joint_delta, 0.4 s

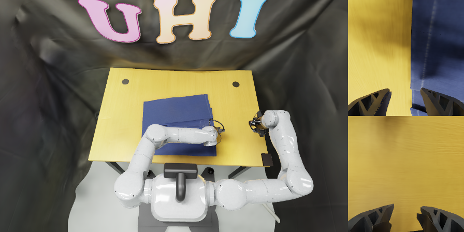R joints 9 -6 -10 -89 5 0 73, 425 -469 172, 25 7 -97, 97 3 25, 30. L joints 14 -101 16 -68 37 13 -53, 455 -248 50, 53 -31 -79, -1 93 -37, 31. Camera -94 22 1266, 47 1 -88, 3 -100 1

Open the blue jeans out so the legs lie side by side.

R500500500500500500500501 L511496508512505503509501
